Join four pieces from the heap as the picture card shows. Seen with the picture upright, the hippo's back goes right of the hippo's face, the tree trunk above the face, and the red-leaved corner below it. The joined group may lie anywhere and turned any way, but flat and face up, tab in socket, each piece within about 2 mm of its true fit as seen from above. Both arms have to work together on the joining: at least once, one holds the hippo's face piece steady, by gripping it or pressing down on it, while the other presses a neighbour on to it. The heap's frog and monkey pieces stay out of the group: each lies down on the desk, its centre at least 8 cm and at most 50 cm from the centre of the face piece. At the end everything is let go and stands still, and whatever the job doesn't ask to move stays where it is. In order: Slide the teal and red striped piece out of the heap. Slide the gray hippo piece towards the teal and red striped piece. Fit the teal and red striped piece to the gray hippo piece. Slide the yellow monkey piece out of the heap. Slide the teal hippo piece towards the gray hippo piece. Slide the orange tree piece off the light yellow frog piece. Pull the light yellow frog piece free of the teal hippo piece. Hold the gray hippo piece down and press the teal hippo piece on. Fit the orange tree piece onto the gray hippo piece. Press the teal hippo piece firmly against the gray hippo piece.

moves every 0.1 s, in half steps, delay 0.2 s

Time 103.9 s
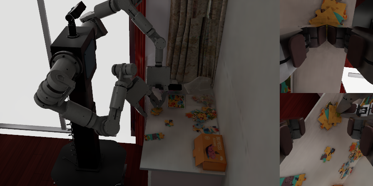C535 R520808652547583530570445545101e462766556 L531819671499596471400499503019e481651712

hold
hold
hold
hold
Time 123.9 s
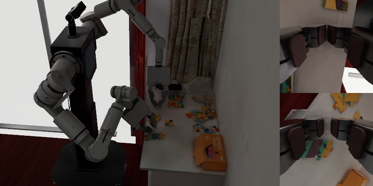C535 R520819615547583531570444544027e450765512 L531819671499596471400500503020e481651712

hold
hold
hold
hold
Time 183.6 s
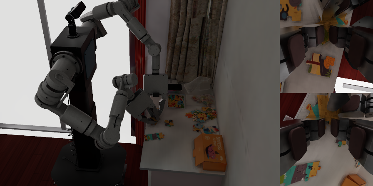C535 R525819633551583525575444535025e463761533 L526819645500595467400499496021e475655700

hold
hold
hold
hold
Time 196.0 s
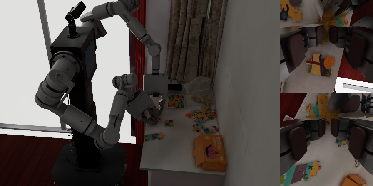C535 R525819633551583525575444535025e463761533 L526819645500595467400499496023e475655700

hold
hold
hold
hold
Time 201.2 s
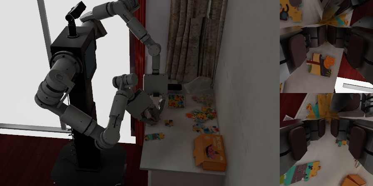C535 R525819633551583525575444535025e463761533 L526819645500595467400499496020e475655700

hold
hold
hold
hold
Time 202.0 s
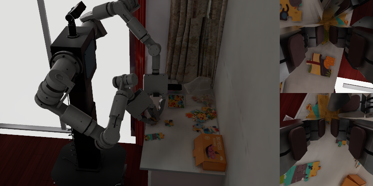C535 R525819633551583525575444535025e463761533 L526819645500595467400499496022e475655700

hold
hold
hold
hold
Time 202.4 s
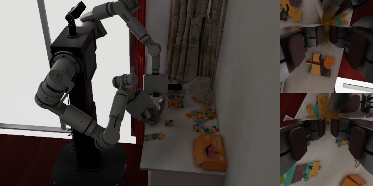C535 R525819633551583525575444535025e463761533 L526819645500595467400499496021e475655700

hold
hold
hold
hold
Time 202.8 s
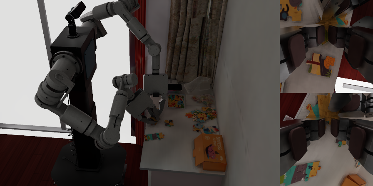C535 R525819633551583525575444535025e463761533 L526819645500595467400499496019e475655700

hold
hold
hold
hold
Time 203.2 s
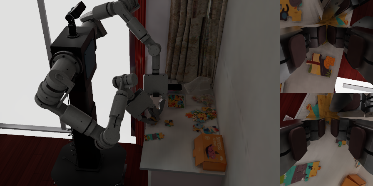C535 R525819633551583525575444535025e463761533 L526819645500595467400499496020e475655700

hold
hold
hold
hold
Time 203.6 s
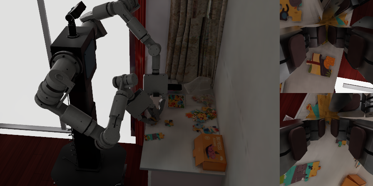C535 R525819633551583525575444535025e463761533 L526819645500595467400499496021e475655700

hold
hold
hold
hold
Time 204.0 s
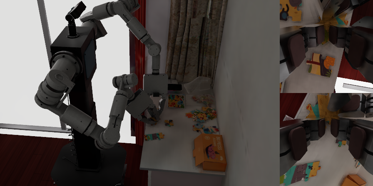C535 R525819633551583525575444535025e463761533 L526819645500595467400499496022e475655700

hold
hold
hold
hold
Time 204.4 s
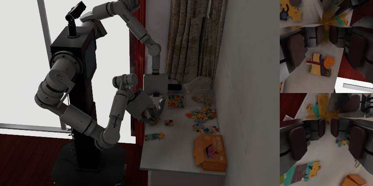C535 R525819633551583525575444535025e463761533 L526819645500595467400499496021e475655700

hold
hold
hold
hold
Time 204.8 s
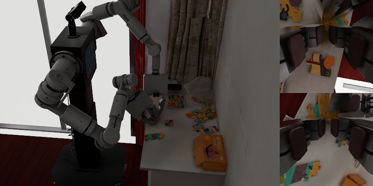C535 R525819633551583525575444535025e463761533 L526819645500595467400499496020e475655700

hold
hold
hold
hold
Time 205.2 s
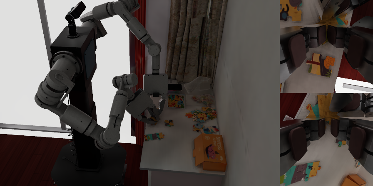C535 R525819633551583525575444535025e463761533 L526819645500595467400499496020e475655700

hold
hold
hold
hold
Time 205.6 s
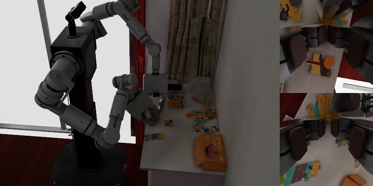C535 R525819633551583525575444535025e463761533 L526819645500595467400499496020e475655700

hold
hold
hold
hold
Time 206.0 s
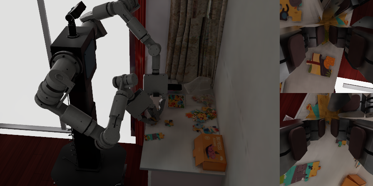C535 R525819633551583525575444535025e463761533 L526819645500595467400499496022e475655700

hold
hold
hold
hold
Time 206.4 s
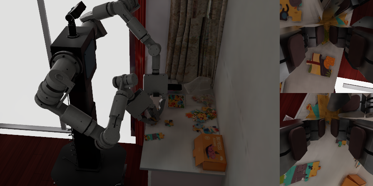C535 R525819633551583525575444535025e463761533 L526819645500595467400499496022e475655700

hold
hold
hold
hold
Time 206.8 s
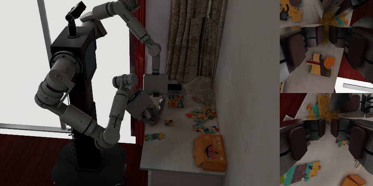C535 R525819633551583525575444535025e463761533 L526819645500595467400499496020e475655700

hold
hold
hold
L504500498500500500508
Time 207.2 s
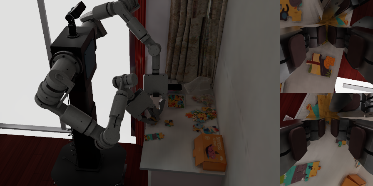C535 R525819633551583525575444535025e463761533 L526819645500595467400499496019e475655700

R498500500 L505500495
L507500495
R498502498 L504502498500500500507
R498502498 L502504498
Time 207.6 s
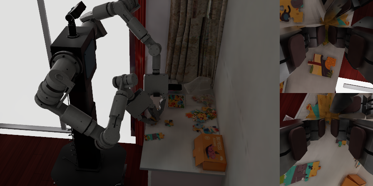C535 R525819633551583525575444535025e463761533 L527818644500594467400499496023e475655700

R498502498 L500506500500498498500
L500506500500498498505
L498504500
L500504500
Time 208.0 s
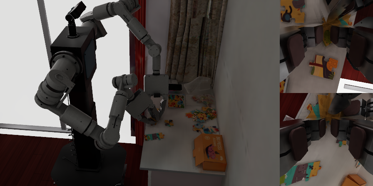C535 R525819633551582525575443535025e463761532 L527819644501594467400500495025e475656700

hold
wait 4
L506502503
L513502507
L515502506
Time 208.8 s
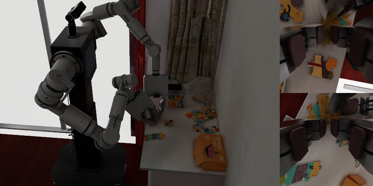C535 R525819633551582525575443535025e463761532 L527820644501594467400500495025e475656700

L517502508
L520502512
L530500519e515506510
L526500515
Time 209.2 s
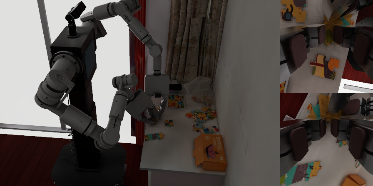C535 R525819633551582525575443535025e463761532 L529820644501594467400499495026e477657701

L522502512500500500509
L519502510
L517500508
L513500507500500500507
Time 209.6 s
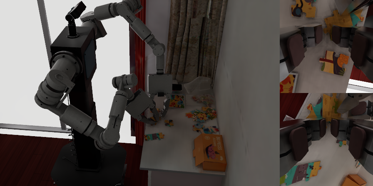C535 R525819633551583525575443535025e463761532 L534820647501594467400500495025e480658703

L509500505
L504500503
L502500502500500500505
hold
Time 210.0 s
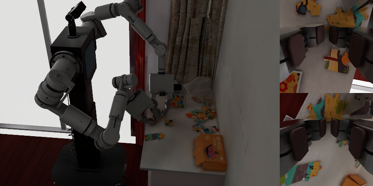C535 R525819633551583525575443535025e463761532 L537820648501594467400500495026e481659704

hold
hold
L500500500500500500506
hold
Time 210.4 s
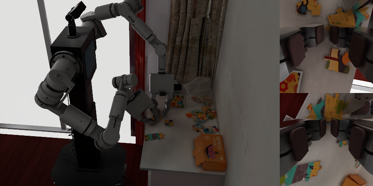C535 R525819633551583525575443535025e463761532 L537820649501594467400500495027e481659704

hold
L500500500500500500507
hold
hold
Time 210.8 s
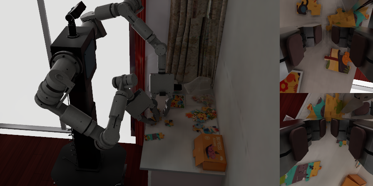C535 R525819633551583525575443535025e463761532 L537820649501594467400500495030e481659704

L500500500500500500507
hold
hold
L500500500500500500506
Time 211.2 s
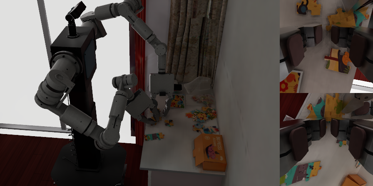C535 R525819633551583525575443535025e463761532 L537820649501594467400500495025e481659704

hold
hold
L500500500500500500505
hold
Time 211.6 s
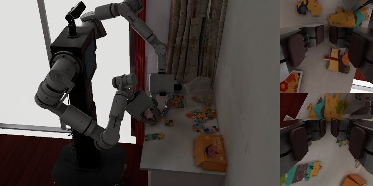C535 R525819633551583525575443535025e463761532 L537820649501594467400500495024e481659704

hold
hold
L500500500500500500506
hold
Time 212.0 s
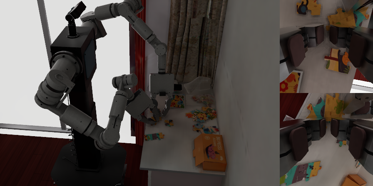C535 R525819633551583525575443535025e463761532 L537820649501594467400500495023e481659704

hold
L500500500500500500508
hold
hold
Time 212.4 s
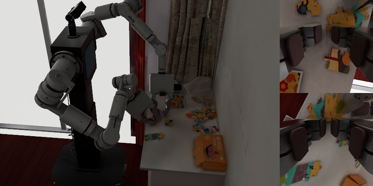C535 R525819633551583525575443535025e463761532 L537820649501594467400500495030e481659704

L500500500500500500507
hold
hold
L500500500500500500506
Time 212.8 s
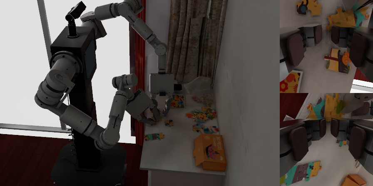C535 R525819633551583525575443535025e463761532 L537820649501594467400500495026e481659704

hold
hold
L500500500500500500505
hold
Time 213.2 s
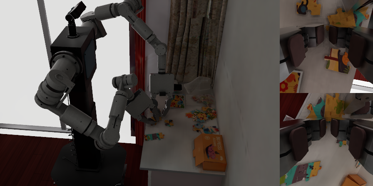C535 R525819633551583525575443535025e463761532 L537820649501594467400500495025e481659704

hold
hold
L500500500500500500506
hold
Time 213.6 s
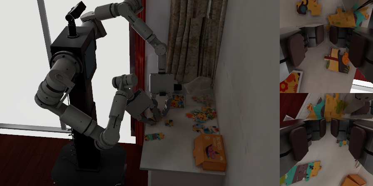C535 R525819633551583525575443535025e463761532 L537820649501594467400500495027e481659704

hold
L502500500500500500507
hold
hold
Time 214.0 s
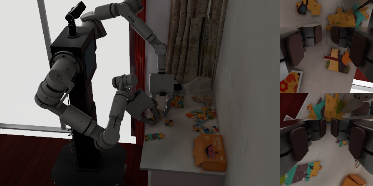C535 R525819633551583525575444535025e463761532 L537820648501594467400500495030e481659704

L500500500500500500507
hold
hold
L500500500500500500506
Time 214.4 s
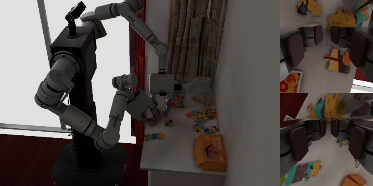C535 R525819633551583525575444535025e463761532 L537820648501594467400500495025e481659704

hold
hold
L500500500500500498505
hold
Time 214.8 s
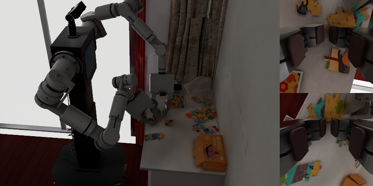C535 R525819633551583525575444535025e463761532 L537820648501594467400500495024e481659704

hold
hold
hold
hold
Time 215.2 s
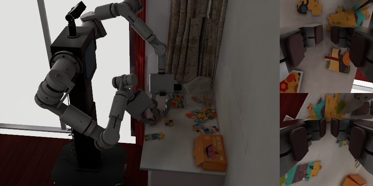C535 R525819633551583525575444535025e463761532 L537820649502594467400500495029e481659704

hold
L500500500500500500505
hold
hold
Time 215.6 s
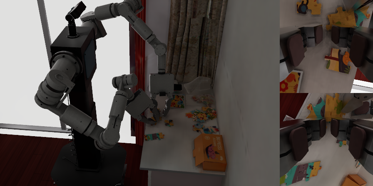C535 R525819633551583525575444535025e463761532 L537820649502594467400500495027e481659704

hold
hold
hold
L498500500500500500506
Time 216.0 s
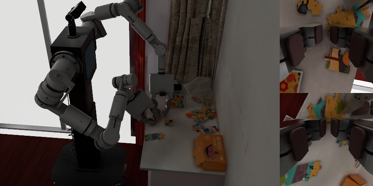C535 R525819633551583525575444535025e463761532 L537820649502594467400500495025e481659704

hold
hold
L500500500500500500505
hold
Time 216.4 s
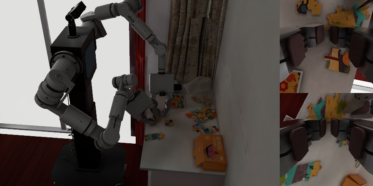C535 R525819633551583525575444535025e463761532 L537820649502594467400500495027e481659704

hold
L500500500500500500506
hold
hold
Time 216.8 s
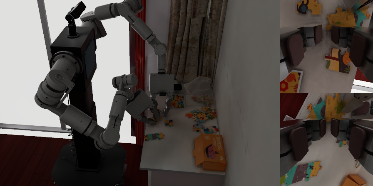C535 R525819633551583525575444535025e463761532 L537820649502594467400500495030e481659704

L500500500500500500505
hold
hold
hold
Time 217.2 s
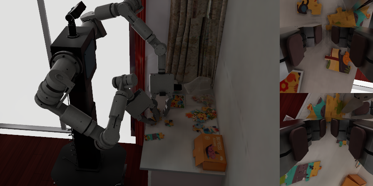C535 R525819633551583525575444535025e463761532 L537820649502594467400500495027e481659704

L502500500500500500506
hold
hold
L500500500500500500506
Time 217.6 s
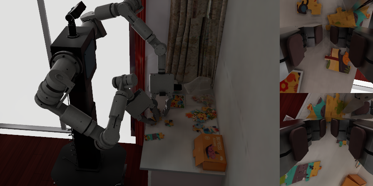C535 R525819633551583525575444535025e463761532 L537820649502594467400500495025e481659704

hold
hold
L500500500500500500507
hold
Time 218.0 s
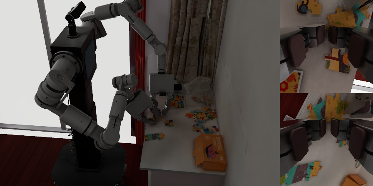C535 R525819633551583525575444535025e463761532 L537820649502594467400500495026e481659704

hold
L500500500500500500506
hold
hold
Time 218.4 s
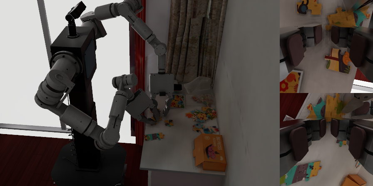C535 R525819633551583525575444535025e463761532 L537820649502594467400500495030e481659704

L500500500500500500505
hold
hold
hold
